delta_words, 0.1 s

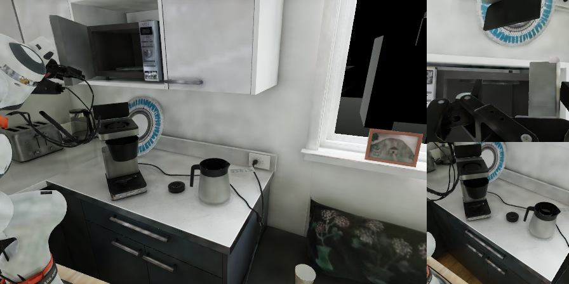R -564 84 985, 17 37 91, -98 -1 18, 87. Camera 649, -1 35 94, 100 2 0

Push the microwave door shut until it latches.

R right 53 down 13 away 17 cw 6 tipright 1
